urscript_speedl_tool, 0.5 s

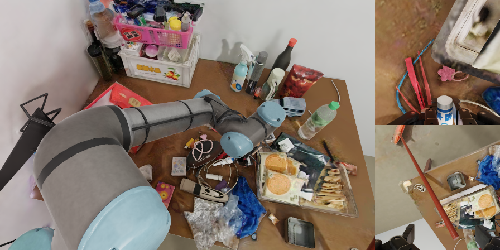R 388 375 -105, 28 88 38, -80 -1 61, 87. L 194 770 310, -14 99 -4, 24 0 -97, 25. Camera 809, 0 86 52, 100 0 0

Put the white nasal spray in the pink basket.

speedl(in_tool([0.000, 0.000, 0.000, 0.00, 0.00, 0.00]), a=5) # right
rq_move(0) # right
speedl(in_tool([0.033, -0.002, -0.037, 0.00, 0.34, 0.00]), a=5) # left
rq_move(254) # left
